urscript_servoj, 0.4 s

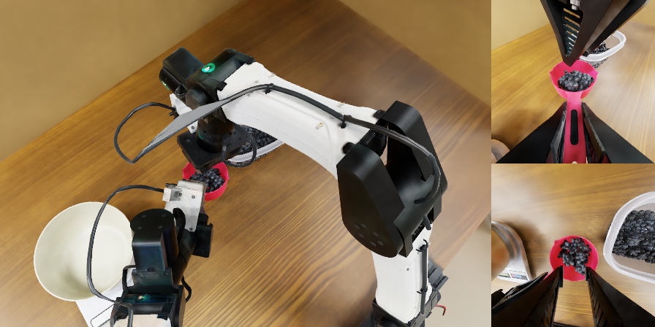R joints 4 116 97 -64 -9 12, 415 -194 113, 11 17 -98, -11 -98 -18, 28. L joints -42 117 63 18 10 7, 374 -128 84, 48 -67 -56, -81 -58 0, 19. Camera 145 -44 745, 32 -29 -90, -68 -74 0
servoj([0.0745, 2.0286, 1.6862, -1.1096, -0.1535, 0.2085]) # right
rq_move(179) # right
servoj([-0.7297, 2.0366, 1.1074, 0.3117, 0.1780, 0.1242]) # left
rq_move(203) # left

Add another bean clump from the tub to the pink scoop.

servoj([-0.1157, 1.9983, 1.6800, -1.0901, -0.0291, 0.1389]) # right
rq_move(177) # right
rq_move(255) # left
